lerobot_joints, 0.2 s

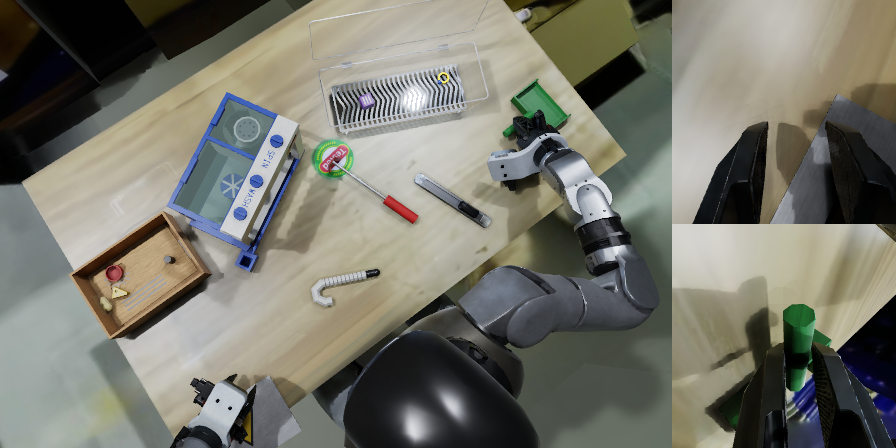R joints 43 -39 -39 -3 -43 -10 24, 103 -458 23, 58 -46 -67, 70 -13 70, 13. L joints 14 89 -6 -18 -34 2 -51, 176 183 30, 12 -60 -79, -98 -19 0, 31. Camera 149 -13 835, 10 -12 -99, -76 -65 0
{"right_j1.pos": 42.9, "right_j2.pos": -39.2, "right_j3.pos": -39.2, "right_j4.pos": -3.2, "right_j5.pos": -43.4, "right_j6.pos": -10.3, "right_j7.pos": 24.1, "right_grip.pos": 16, "left_j1.pos": 14.1, "left_j2.pos": 88.7, "left_j3.pos": -5.9, "left_j4.pos": -18.0, "left_j5.pos": -33.8, "left_j6.pos": 2.2, "left_j7.pos": -51.3, "left_grip.pos": 38}

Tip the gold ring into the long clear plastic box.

{"right_j1.pos": 43.1, "right_j2.pos": -39.2, "right_j3.pos": -39.4, "right_j4.pos": -3.2, "right_j5.pos": -43.9, "right_j6.pos": -9.9, "right_j7.pos": 24.2, "right_grip.pos": 0, "left_j1.pos": 14.1, "left_j2.pos": 88.7, "left_j3.pos": -5.9, "left_j4.pos": -18.0, "left_j5.pos": -33.8, "left_j6.pos": 2.2, "left_j7.pos": -51.3, "left_grip.pos": 39}
